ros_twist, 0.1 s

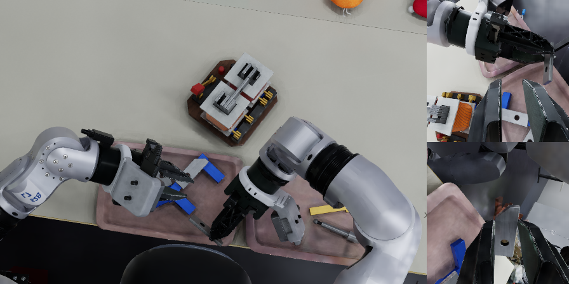R 165 -12 76, -67 48 -56, -52 24 82, 20. L 211 42 144, -3 -84 -53, -87 28 -40, 19. Camera 84 -18 916, 24 3 -97, 14 -99 0

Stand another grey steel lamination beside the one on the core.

right_twist: {linear: {x: 0.008, y: -0.014, z: -0.009}, angular: {x: -0.10, y: -0.08, z: 0.00}}
right_gripper: {position: 0.000}
left_twist: {linear: {x: -0.034, y: 0.010, z: -0.042}, angular: {x: -0.04, y: -0.08, z: -0.34}}
left_gripper: {position: 0.020}
